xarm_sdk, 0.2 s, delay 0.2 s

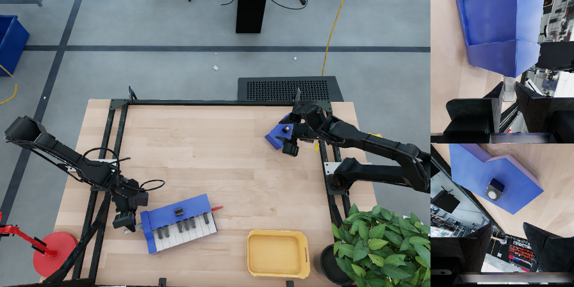R 181 -233 113, 40 60 -70, -92 26 -30, 55. L -180 308 50, -73 -24 -63, -60 -20 77, 20. Camera -293 -2 1013, 42 2 -91, 1 -100 -2
right.set_servo_cartesian([181.2, -232.7, 113.0, -156.7, 40.4, -89.9])
right.set_gripper_position(581)
left.set_servo_cartesian([-180.3, 307.7, 50.1, 129.4, 0.0, -71.9])
left.set_gripper_position(211)

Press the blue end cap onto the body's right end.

right.set_servo_cartesian([191.2, -262.7, 108.2, -170.6, 44.7, -115.8])
right.set_gripper_position(589)
left.set_servo_cartesian([-180.4, 307.5, 50.0, 129.4, 0.0, -71.9])
left.set_gripper_position(73)
